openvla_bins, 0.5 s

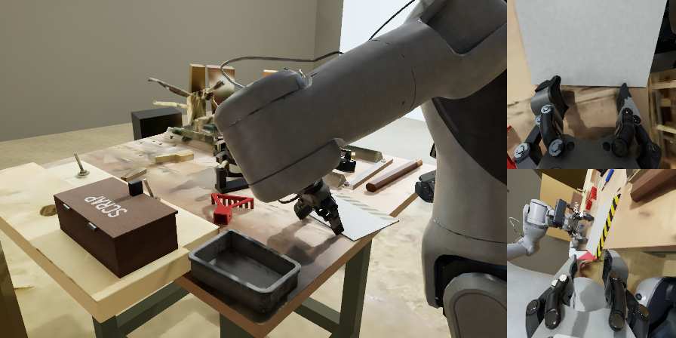R 401 39 900, -99 15 0, 10 68 73, 41. L 157 117 837, 35 75 57, 59 30 -75, 81. Camera 427, 0 -93 -37

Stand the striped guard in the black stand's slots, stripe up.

128 128 128 128 128 128 85 146 125 136 128 130 128 169
